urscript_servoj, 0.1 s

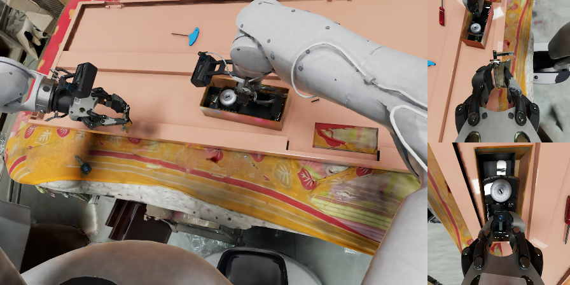R joints 15 -65 -19 -77 1 -26 58, 493 -53 105, 7 30 -95, 98 -21 1, 25. L joints -55 -51 85 -93 34 -46 44, 403 218 197, 0 -77 -64, -100 0 0, 22. Camera 148 -198 732, 32 31 -90, 11 -95 -29
servoj([0.2656, -1.1346, -0.3271, -1.3468, 0.0220, -0.4464, 1.0068]) # right
rq_move(203) # right
servoj([-0.9678, -0.8823, 1.4812, -1.6234, 0.6006, -0.8038, 0.7734]) # left
rq_move(209) # left

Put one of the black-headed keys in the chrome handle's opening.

servoj([0.2121, -1.1176, -0.3473, -1.3458, -0.0379, -0.4484, 0.9341]) # right
rq_move(218) # right
rq_move(255) # left
